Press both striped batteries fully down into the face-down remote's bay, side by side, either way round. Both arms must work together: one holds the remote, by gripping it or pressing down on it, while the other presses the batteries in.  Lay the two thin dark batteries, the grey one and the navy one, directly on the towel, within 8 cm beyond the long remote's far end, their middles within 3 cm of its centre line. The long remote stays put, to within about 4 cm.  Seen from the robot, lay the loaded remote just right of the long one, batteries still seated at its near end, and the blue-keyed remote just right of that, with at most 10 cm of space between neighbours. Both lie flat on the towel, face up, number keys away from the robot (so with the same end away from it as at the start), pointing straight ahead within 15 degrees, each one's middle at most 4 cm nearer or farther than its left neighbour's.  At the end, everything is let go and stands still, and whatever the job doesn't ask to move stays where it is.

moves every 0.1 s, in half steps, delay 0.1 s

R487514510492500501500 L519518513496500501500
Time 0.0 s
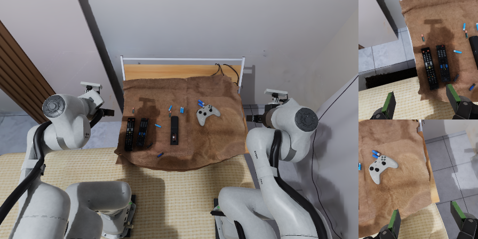C560 R600695364504586551600499494088e575656215 L417699374504588548600499494088e426654224

R471526520484500500500 L539534525490502501500
R462532531480500501500 L554544535488502500492
R464528532480500501500 L550540537488502500492
R466528526482498502500 L544536532490500503489
R464528528482498502500 L546538532490500503500
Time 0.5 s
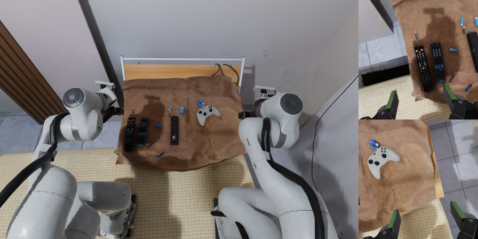C560 R593702369503592538600499495088e577646225 L427708379504592540600499493079e425645234

R464528528482500502500 L548540535490502501493
R466528526480500501500 L548540533488502500500
R464528528480500501495 L546538532488502500493
R464528528480500501495 L548538533490500503495
R464528528480500501495 L548540535490500501492
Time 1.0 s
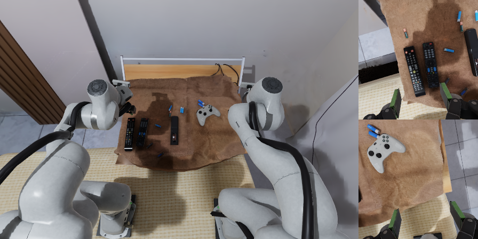C560 R583711377502598519600499496082e578635244 L440720388503596529600500491067e426634252

R464528526482500502500 L548540533490502501500
R464528528482500502500 L548538535488502500493
R466528528482500502500 L548538535488502500500
R464528528480500501500 L548540533488502502493
R464528528480500501500 L546540530488500502500
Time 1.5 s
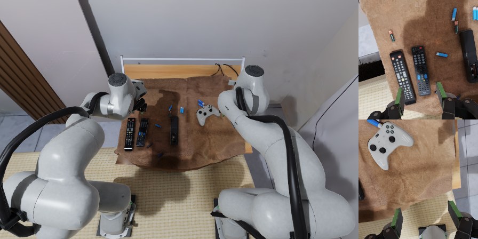C560 R574719383501600502600499497081e578630264 L452731396502598519599500489058e429629272

R464528528480498499500 L546538532490500503493
R466528528480498499500 L546538532490502503500
R466528528480500501500 L546540532488502502492
R466528528482500502500 L546540532488500502500
R464528528482500502495 L546538534488500502492
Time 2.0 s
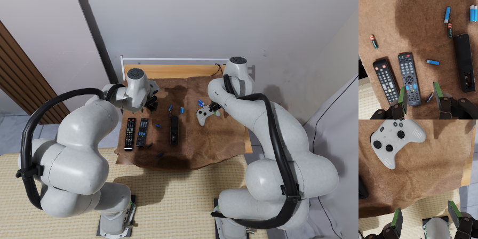C560 R566726389501599486600499498081e577629283 L463740403501600509599500488048e432629291

R464528526480500501495 L546540532488502502500
R464526528480500501495 L546540532488502500492
R466526530480500501500 L546540534490502501500
R464528528482500500500 L546540532490502503493
R464528528480500499500 L548540531487502504500
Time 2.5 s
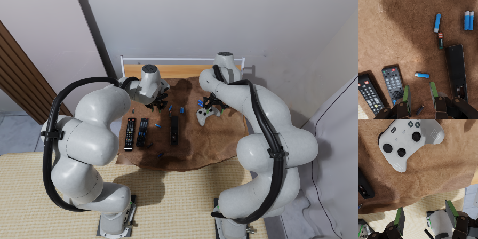C560 R556735396500594467600500499075e575635306 L477752411500600498599500486037e436635313

R466528528480500501500 L546538532488502502493
R466526530480500501500 L544538534488500502495
R468524528482500502500 L540536530490500503493
R469520522484500500500 L537532525490502503500
R477514519488500500500 L528522520494502501500
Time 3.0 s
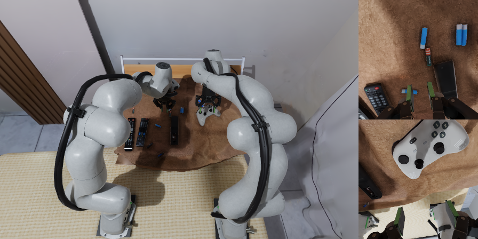C560 R548742402500588453600500500075e573643323 L487761417498599489599500485027e440643328

R489506511 L518516516494500501500
R497500504 L515514512
R500496498 L515516510496500501500
L511514509
L509510507
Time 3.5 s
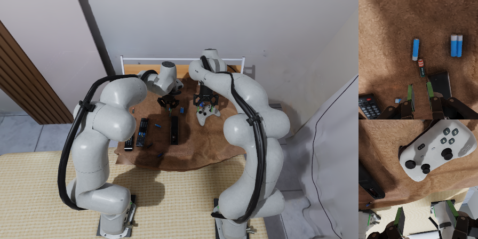C560 R546744404500586450600500500075e572647328 L492766421498599484599499484026e443649335

L509508509498500502500
L509510507
L509512509496500501500
L505508505
hold
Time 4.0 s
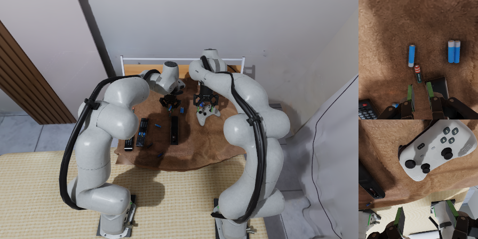C560 R546744404500586450600500500075e572647328 L494768422498598482599500484026e444652338

hold
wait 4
L498506502
L498512502
L500514502
L502516502500498498500
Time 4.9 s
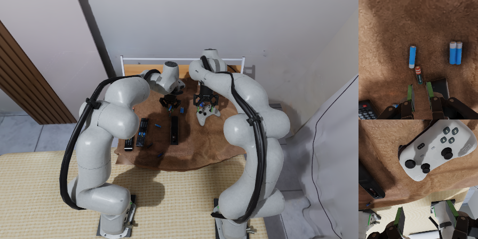C560 R546744404500586450600500500075e572647328 L494769422497598482599500484026e444653339

L502516502
L502514500
L502516500500498500500
L502514502
L502514502
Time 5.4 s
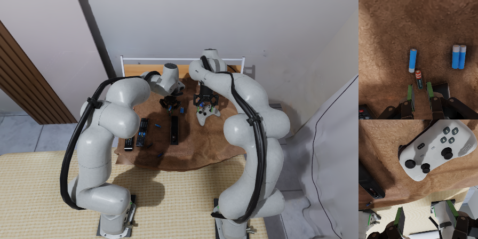C560 R546744404500586450600500500075e572647328 L494773422497598482599500486026e444654340

L502516502
L502516502
L500514502
L500512502
L500508502
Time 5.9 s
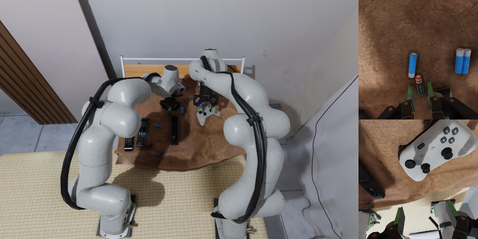C560 R546744404500586450600500500075e572647328 L494776423497598482599500486026e445655341

L502508500
L502508500
L502508502
L500508502
L500508502
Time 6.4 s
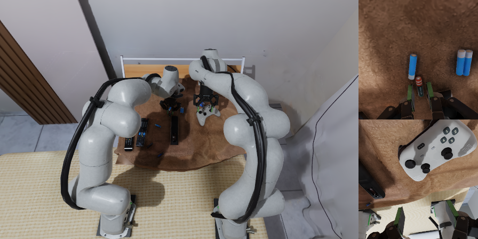C560 R546744404500586450600500500075e572647328 L494777423497598482599500486026e445656341

L502506502
L502506500
L502506500
L500508502
L500508502
